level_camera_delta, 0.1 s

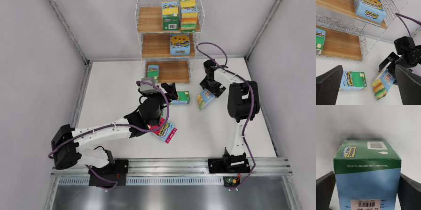R 288 892 586, 32 91 27, 66 -1 -75, 86. L 5 618 443, 18 -1 98, 87 -47 -16, 77. Camera 939, -3 87 49, 100 4 0

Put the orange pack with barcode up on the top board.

R500509497499500500501 L491511491498497499501
